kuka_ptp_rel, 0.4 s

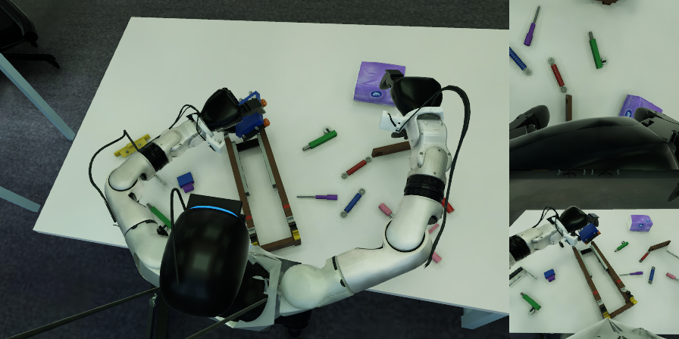R joints -101 -78 102 37 32 -18 12, 398 -250 223, 19 43 -88, 87 35 36, 87, tips -35 33 128, -37 134 123, -56 44 53. L joints -73 58 -78 15 9 -13 25, 392 61 134, 26 -44 -86, 35 -79 51, 76, tips 31 39 122, 35 129 124, 53 40 49. Camera -98 -164 902, 42 21 -88, 20 -97 -14

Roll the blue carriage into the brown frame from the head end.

R: PTP_REL {A1 0.26, A2 -15.23, A3 -1.74, A4 -33.57, A5 -6.93, A6 34.38, A7 3.80}
R: GRIP(93.5)
L: PTP_REL {A1 -5.17, A2 -11.12, A3 -3.74, A4 18.08, A5 12.72, A6 -5.73, A7 -11.07}
L: GRIP(31.6)
